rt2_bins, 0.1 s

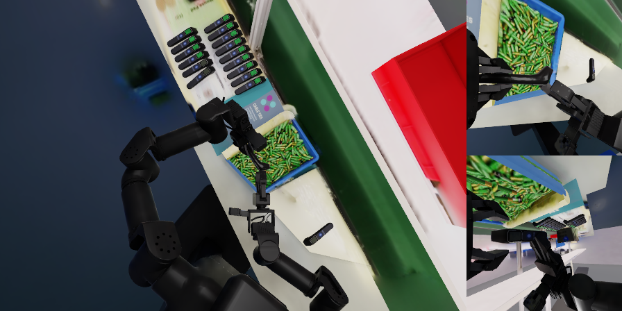R 359 122 154, 77 63 -11, 15 -1 99, 55. L 401 222 159, -23 -51 -83, -96 23 13, 20. Camera 305 219 1215, 4 3 -100, 64 -77 0

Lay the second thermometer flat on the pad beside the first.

0 130 130 128 128 128 128 121 128 128 128 128 128 128 255
